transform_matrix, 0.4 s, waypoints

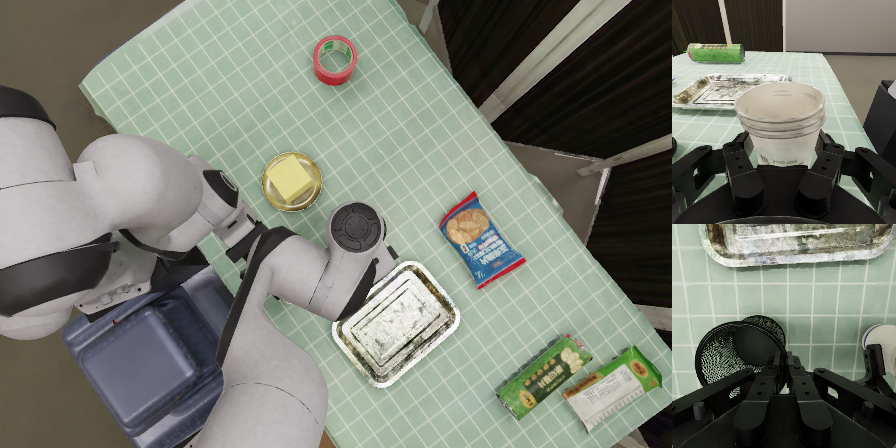R 438 4 98, -1 -1 -100, -100 -6 1, 5. L 288 -5 57, 14 -93 -34, -99 -15 0, 62. Camera 391 -19 1036, 5 7 -100, 84 -54 0
right matrix: 0.061 -0.998 -0.007 0.438 -0.998 -0.061 -0.007 0.004 0.007 0.007 -1.000 0.098; gripper: 0.005
left matrix: 0.048 -0.989 0.138 0.288 -0.340 -0.146 -0.929 -0.005 0.939 -0.003 -0.343 0.057; gripper: 0.062

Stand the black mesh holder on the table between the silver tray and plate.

right matrix: 0.060 -0.998 -0.003 0.438 -0.998 -0.060 -0.007 0.004 0.007 0.004 -1.000 0.092; gripper: 0.000
left matrix: 0.048 -0.989 0.138 0.288 -0.340 -0.146 -0.929 -0.005 0.939 -0.002 -0.343 0.057; gripper: 0.061
